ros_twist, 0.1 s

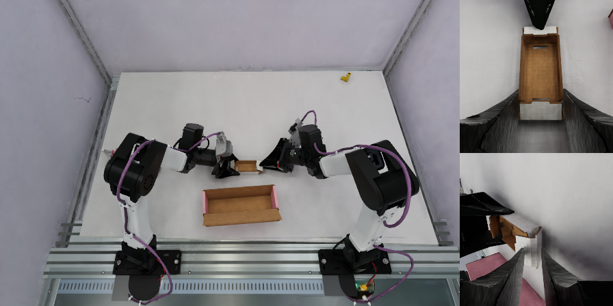R 317 -62 29, 40 74 -54, -2 -58 -81, 18. L 312 33 18, -1 -95 -31, -100 1 0, 45. Camera -167 21 946, 50 4 -87, 0 -100 -4

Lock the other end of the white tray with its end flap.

right_twist: {linear: {x: 0.001, y: -0.002, z: 0.005}, angular: {x: 0.00, y: 0.00, z: 0.00}}
right_gripper: {position: 0.019}
left_twist: {linear: {x: 0.000, y: 0.000, z: 0.000}, angular: {x: 0.00, y: 0.00, z: 0.00}}
left_gripper: {position: 0.034}
